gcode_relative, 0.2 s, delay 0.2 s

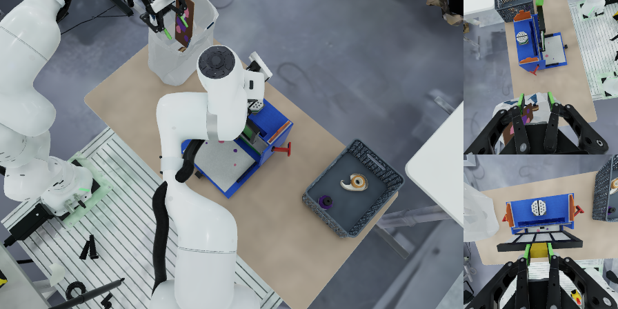R 554 8 359, 26 7 -96, -6 -99 -9, 35. L 611 305 378, 5 -47 -88, -98 13 -13, 54. Camera 255 -259 1183, 21 20 -96, 68 -73 0

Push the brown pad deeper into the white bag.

T1 G91 G1 X23.2 Y-1.2 Z-1.2 A-1.8 B0.5 C1.2 S0.0
T2 G91 G1 X21.0 Y22.0 Z-1.6 A3.6 B-2.0 C2.0 S53.8
